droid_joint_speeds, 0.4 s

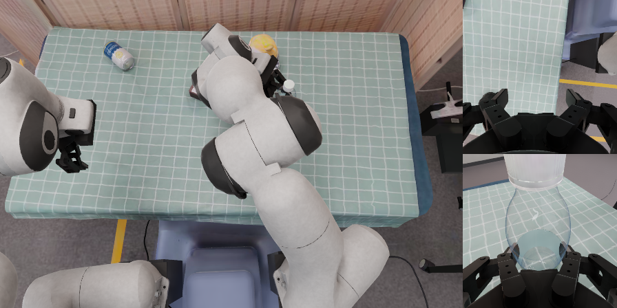R joints 40 45 -28 -96 -16 97 96, 529 -236 108, -41 -68 -61, -85 52 -1, 58. L joints 3 -41 4 -152 3 111 52, 328 298 330, 0 -1 -100, -100 2 0, 85. Camera 39 -48 1071, 32 -1 -95, -6 -100 -1

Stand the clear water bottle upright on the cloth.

[0.00, 0.01, 0.00, 0.00, 0.00, 0.01, 0.00, 0.78, 0.00, 0.00, 0.00, 0.00, 0.00, 0.00, 0.00, 0.00]
